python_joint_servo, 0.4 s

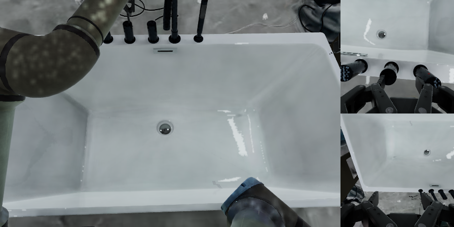R joints 44 -127 110 -96 -71 -42, 376 -376 977, 48 -2 -88, 0 100 -2, 88. L joints 72 -34 38 -90 -92 -21, 825 177 664, -7 0 -100, -7 100 0, 66. Camera 73 7 1309, 45 -3 -89, -3 -100 1
right.servo_j([0.763, -2.209, 1.922, -1.675, -1.240, -0.730])
right.gripper.move(0.088)
left.servo_j([1.265, -0.600, 0.659, -1.575, -1.605, -0.363])
left.gripper.move(0.066)

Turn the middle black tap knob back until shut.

left.servo_j([1.229, -0.608, 0.700, -1.620, -1.589, -0.400])
left.gripper.move(0.065)
